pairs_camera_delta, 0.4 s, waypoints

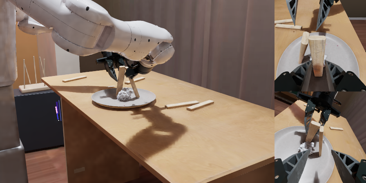R -6 -67 1158, -26 30 92, 77 -51 39, 47. L -72 -52 1229, 34 86 -37, -87 15 -47, 24. Camera 370, -1 -96 -27

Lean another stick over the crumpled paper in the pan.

R: position x=+40 y=-9 z=-31 rotation rx=-11.1 ry=-6.4 rz=-22.9 grip=+4 | L: position x=+0 y=+0 z=+0 rotation rx=+0.1 ry=+0.0 rz=+0.0 grip=-24
